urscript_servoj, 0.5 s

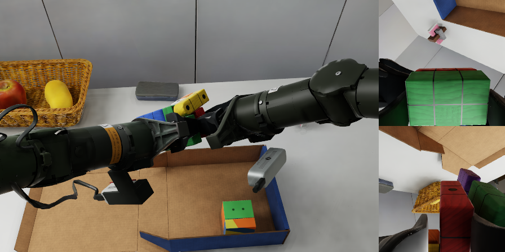R joints 34 89 -51 67 21 112, 296 -8 219, 36 69 -63, -76 61 23, 32. L joints -36 78 -36 62 -19 82, 282 43 218, 54 -70 -47, 35 69 -63, 71. Camera -85 41 652, 66 -3 -75, -5 -100 0
servoj([0.5999, 1.5581, -0.8900, 1.1736, 0.3667, 1.9497]) # right
rq_move(174) # right
servoj([-0.6218, 1.3616, -0.6239, 1.0881, -0.3302, 1.4277]) # left
rq_move(74) # left

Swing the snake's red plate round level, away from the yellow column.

servoj([0.6084, 1.5692, -0.8911, 1.2174, 0.3590, 1.9130]) # right
rq_move(235) # right
servoj([-0.6234, 1.3610, -0.6237, 1.0844, -0.3292, 1.4324]) # left
rq_move(115) # left
